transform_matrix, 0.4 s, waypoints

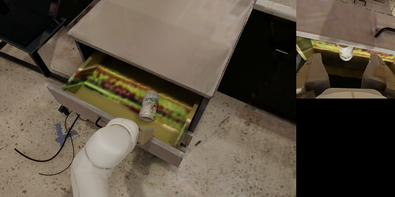R 497 -67 694, 60 4 -80, -19 98 -9, 87. Camera 279 -222 1330, 45 23 -86, 45 -89 0
matrix: -0.775 -0.189 0.603 0.497 -0.204 0.978 0.044 -0.067 -0.598 -0.089 -0.796 0.694; gripper: 0.087

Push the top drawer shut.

matrix: -0.774 -0.166 0.611 0.477 -0.190 0.981 0.025 -0.072 -0.604 -0.097 -0.791 0.689; gripper: 0.088
